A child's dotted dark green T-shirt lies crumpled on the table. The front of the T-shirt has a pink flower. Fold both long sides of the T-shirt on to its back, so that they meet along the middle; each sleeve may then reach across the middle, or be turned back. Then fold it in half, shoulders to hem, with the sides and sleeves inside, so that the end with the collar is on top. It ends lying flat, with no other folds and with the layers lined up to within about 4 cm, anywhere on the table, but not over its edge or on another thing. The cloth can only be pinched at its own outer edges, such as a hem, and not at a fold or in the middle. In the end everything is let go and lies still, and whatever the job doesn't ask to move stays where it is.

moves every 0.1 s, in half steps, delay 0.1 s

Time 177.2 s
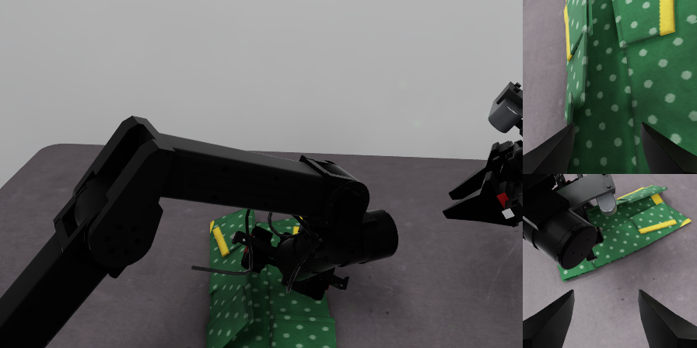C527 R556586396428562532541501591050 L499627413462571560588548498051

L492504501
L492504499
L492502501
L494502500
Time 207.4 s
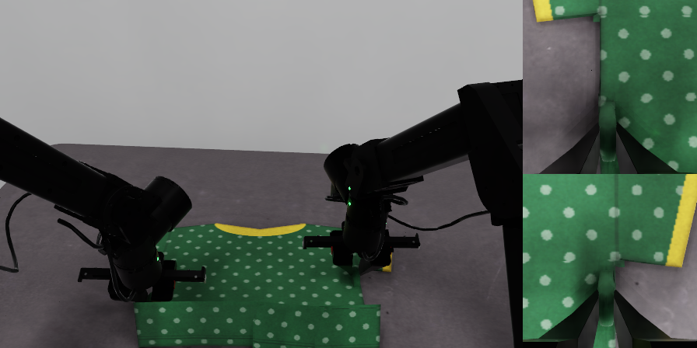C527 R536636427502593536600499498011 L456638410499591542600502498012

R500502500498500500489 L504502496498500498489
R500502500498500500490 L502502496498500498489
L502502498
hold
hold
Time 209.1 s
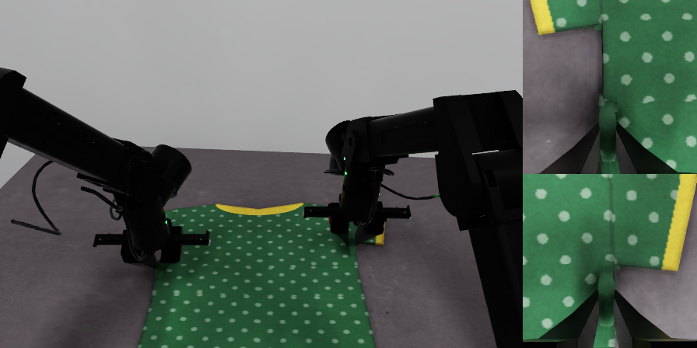C527 R537636447501594535600500497011 L456637430501592540600499499012

hold
hold
R503502480 L501502488504504502490
R505502458500504500490 L502502476508506501490
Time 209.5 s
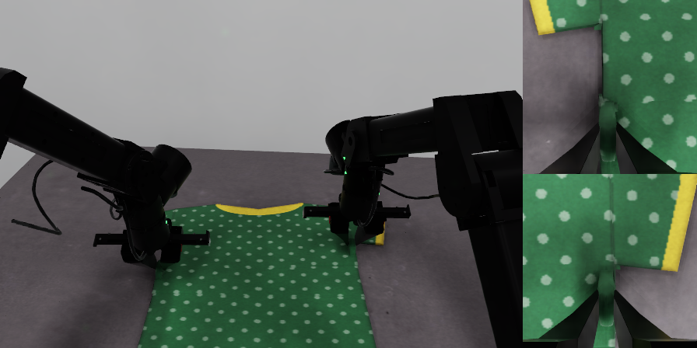C527 R537637446502594534600499498011 L456638429501592540600500498012

R504498448502506500490 L504498470512506501490
R500492450504508500490 L506494471516506501490
R500494448504508500490 L506496471516506501490
R502496448504508498490 L506496471514506499490
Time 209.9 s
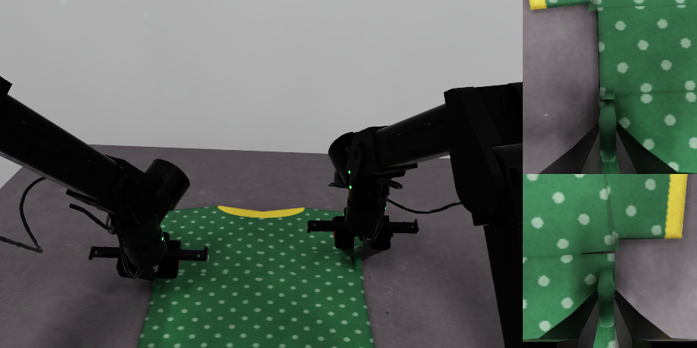C527 R538637435503594534600499494011 L456638422502589546600501494012

R504496448504508498490 L504494472514506499490
R502496448504506500490 L504494472514506499490
R502494468 L505494486510504499490
R499494490 L504496498
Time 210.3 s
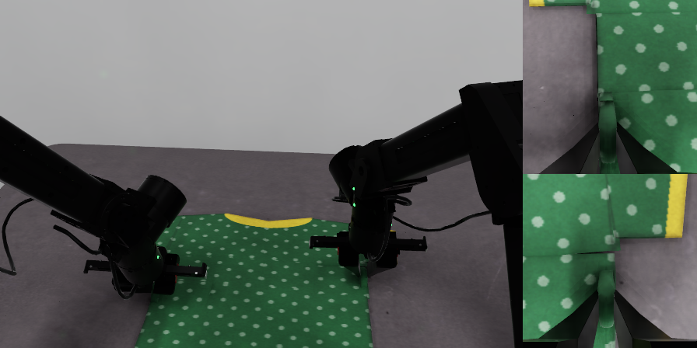C527 R539637426505594535600498492011 L457638417504586552600501491012

R500494500
R500494500
R500494500
R500494500
R500496500
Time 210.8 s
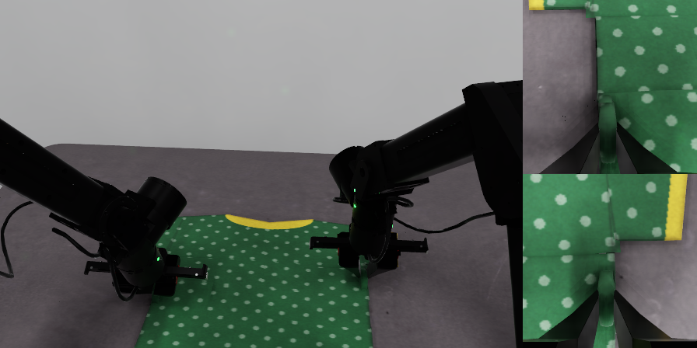C527 R539637426505593536600498491011 L457638417505585553600501490012

hold
hold
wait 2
R494470500499500490490 L498500500499500486490
R486440501497500480490 L498502500498500470490
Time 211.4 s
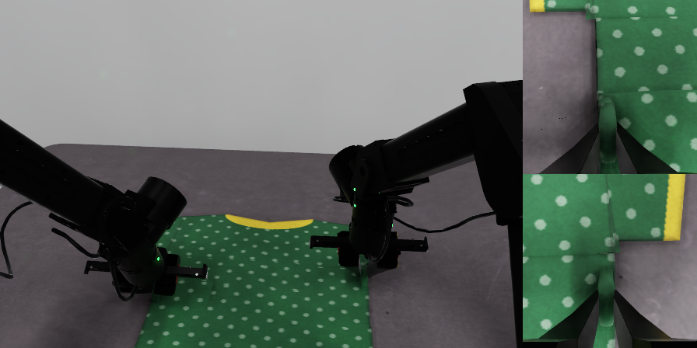C527 R539635426506593536600497491011 L457638417505585553600500490012

R462420503496500472490 L500500500495500460490
R446422500494502468490 L506498500495500458490
R423448495493502464490 L506498498495502458490
R412466496493502464490 L504496500495502458490
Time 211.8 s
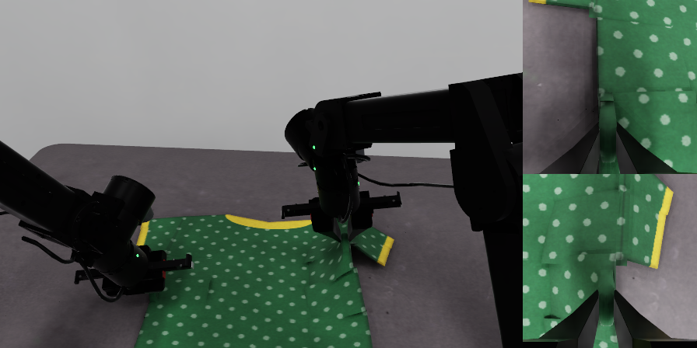C527 R526618429523590537597479492011 L456637417526581552596474491012

R415496496496502466490 L504496500495502458490
R426512497498502468490 L506496498495500458490
R444530500502502470490 L506496498496500472490
R454538499504500472490 L506496500497502486490
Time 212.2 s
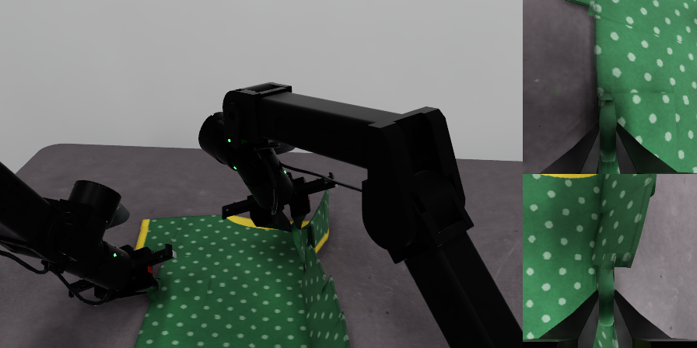C527 R510618430537585538593463493011 L456637417542575551589455493012

R466542500506500475490 L504498500498502494490
R476542500507498479490
R478526502509500489540
R474510504512500499540
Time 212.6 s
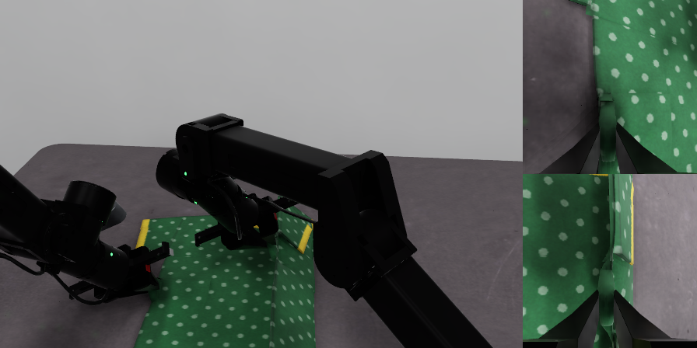C527 R501625430546577543587452493020 L457637417545574550587452493012

R493470492505484512530
R513438481495468518510
R540412473492452531500
R564416463490442533500
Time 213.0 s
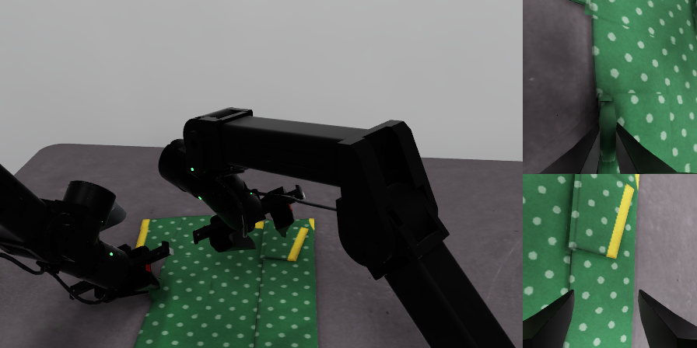C527 R502618426534581548591459504050 L457637417546574549587451493012

R577436454492436535500
R579444452496432534500
R580448448500430534500
R582448446504430534500
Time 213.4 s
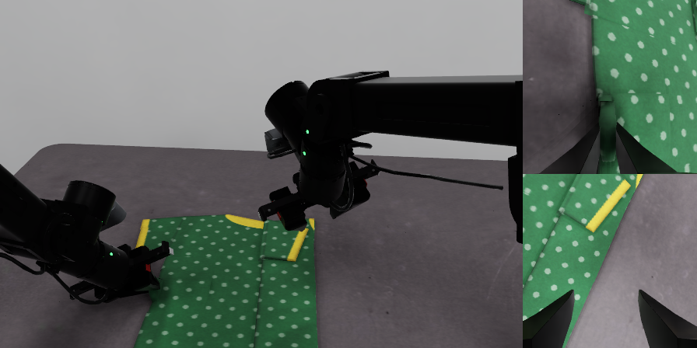C527 R523603414492587548589484543050 L457637417546574549587451493012

R582448444508428533500
R582448442513428535500
R576450438515432535500
R570452437517434535500
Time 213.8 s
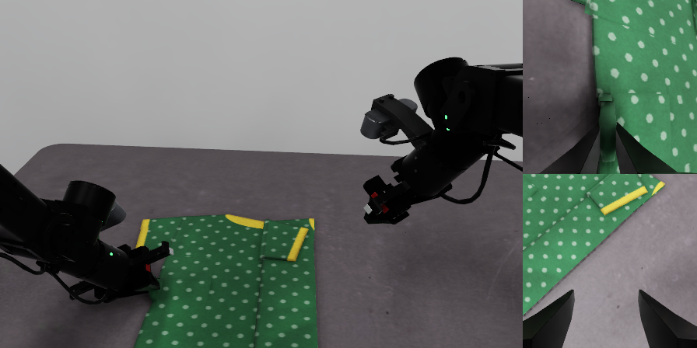C527 R542594404455578543569499573050 L457637417546574549587451493012

R552454444516444531500
R541454451516452527500
R516470469511468517500
R497486484507482512500
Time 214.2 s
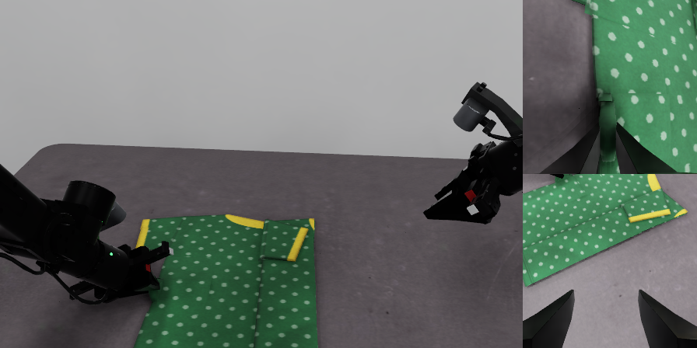C527 R552587396434567534547502588050 L457637417546574549587451493012

R490490495505492508500
R494490498502496506500
R494492498502498506500
R494492498502498506500
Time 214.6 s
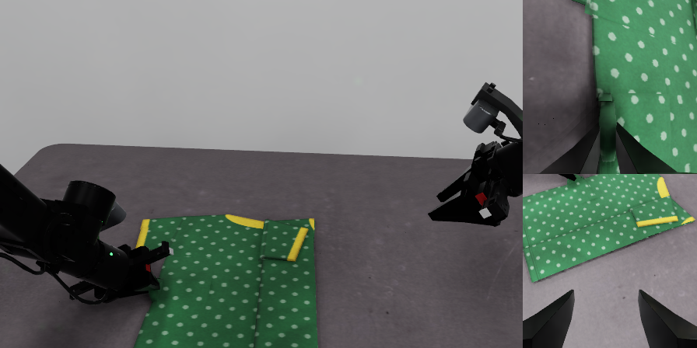C527 R552587396433566533545501589050 L457637417546574549587451493012

R496494500
R498496500
L508472499501500518490
L516446499503500538490
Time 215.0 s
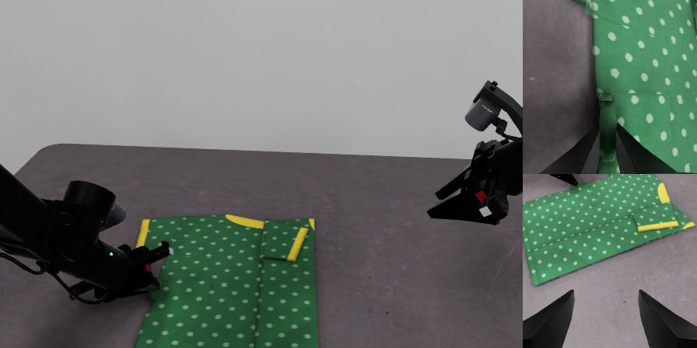C527 R551586396431565533544501590050 L458635417544575549588453493012

L530432496506500552490
L535438489502498558490
L549448486502498560490
L557458486502496560490
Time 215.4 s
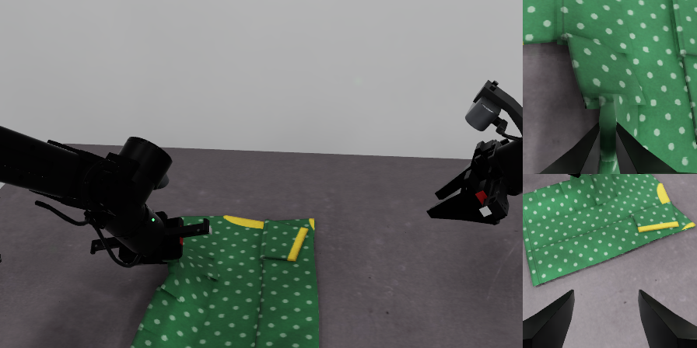C527 R551586396431565533544501590050 L466622417523583552597480489012

L563482485504494560490
L567494485504494558490
L561510488504496552490
L553518488505496546490
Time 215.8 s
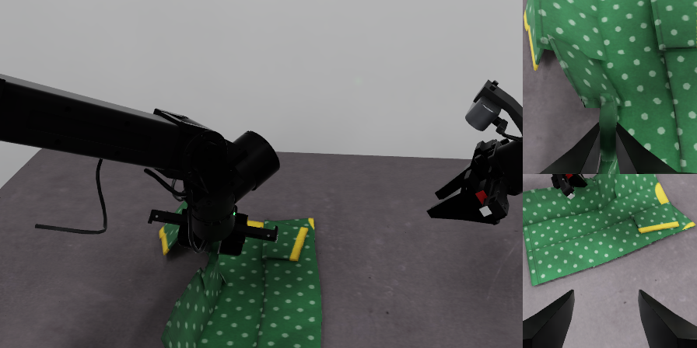C527 R551586396431565533544501590050 L484618415489583554597520488012

L539528491505496542490
L535540487501496536490
L529548486498496530490
L527556482494496525490
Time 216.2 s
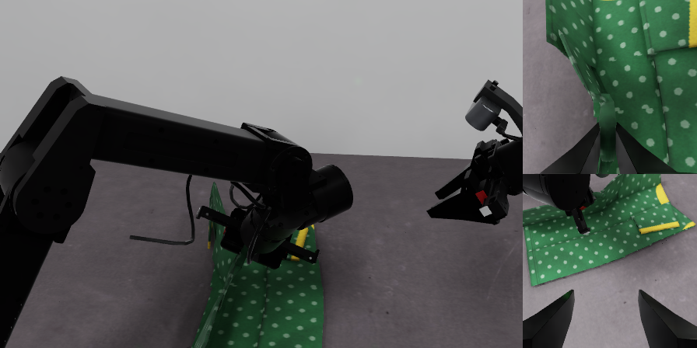C527 R551586396431565533544501590050 L491620417468573561588546492012

L531550480491496511540
L538544477486496497540
L523524482492498497530
L504500494500498502511
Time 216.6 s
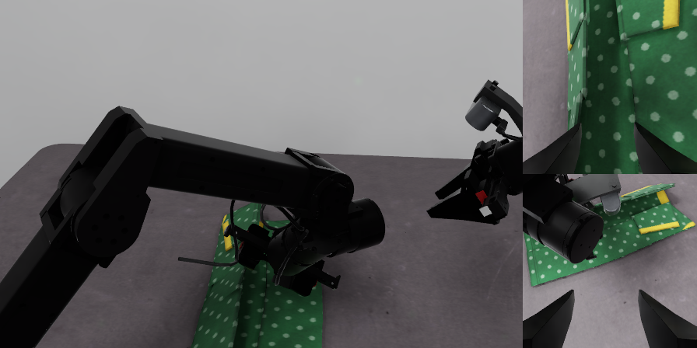C527 R551586396431565533544501590050 L498627414465575557587548490049

L496500498
L494500498
L494502498
L494502498
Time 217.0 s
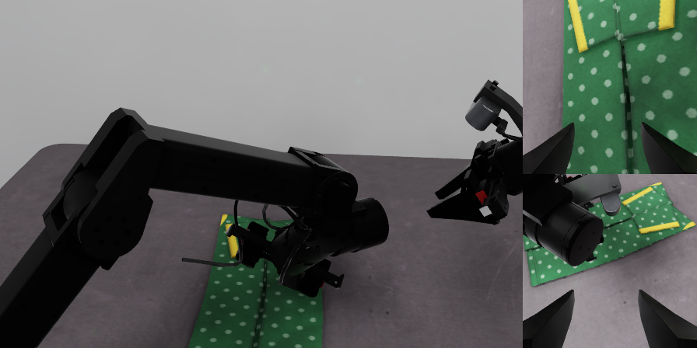C527 R551586396431565533544501590050 L498626414465575556587548491051

L496502500
hold
hold
hold
